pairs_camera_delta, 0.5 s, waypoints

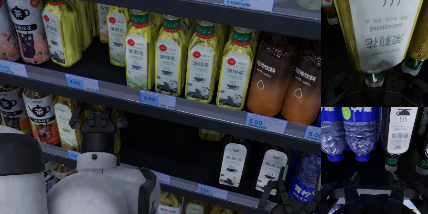R 281 140 795, 35 -80 48, -93 -25 26, 56. L -145 -31 953, -2 -92 40, -100 1 -3, 34. Camera 809, 0 -72 -70

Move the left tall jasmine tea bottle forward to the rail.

R: position x=+0 y=+0 z=+0 grip=+1 | L: position x=+3 y=+4 z=+1 rotation rx=-0.1 ry=+0.3 rz=+0.3 grip=+22
